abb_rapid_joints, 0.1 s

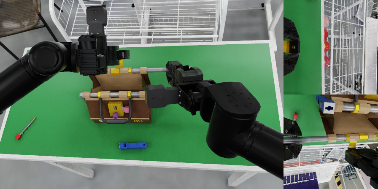R joints -62 -60 82 -120 -8 36 18, 557 -126 200, 65 43 -63, 70 -1 72, 14. L joints -68 23 -71 -79 120 34 70, 619 44 194, 56 -2 -83, -1 -100 2, 27. Camera 157 -198 915, 40 19 -90, 10 -98 -16
T_ROB_R: MoveAbsJ [-62.3,-60.5,82.1,-120.4,-8.3,36.1,17.9], vmax, fine, tool0;
T_ROB_R: g_MoveTo 13.9;
T_ROB_L: MoveAbsJ [-68.0,23.4,-70.7,-79.3,120.4,34.4,70.3], vmax, fine, tool0;
T_ROB_L: g_MoveTo 26.7;

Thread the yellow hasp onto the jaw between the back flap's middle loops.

T_ROB_R: MoveAbsJ [-62.4,-59.5,82.1,-120.6,-8.4,37.4,17.7], vmax, fine, tool0;
T_ROB_R: g_MoveTo 0.0;
T_ROB_L: MoveAbsJ [-68.0,23.4,-70.7,-79.4,120.5,34.4,70.3], vmax, fine, tool0;
T_ROB_L: g_MoveTo 0.0;
